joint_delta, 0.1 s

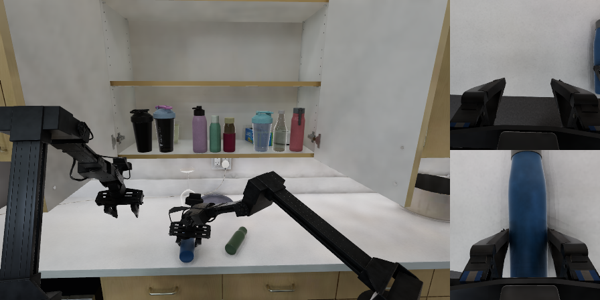R joints 40 68 -41 -18 35 51, 537 102 29, 48 16 -86, 3 -99 -17, 52. L joints 4 23 12 -7 25 11, 514 314 181, 47 -2 -88, -3 -100 1, 68. Camera -286 13 627, 96 -7 -25, -7 -100 0

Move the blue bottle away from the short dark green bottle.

R500500500500500502486 L500500500500500500501
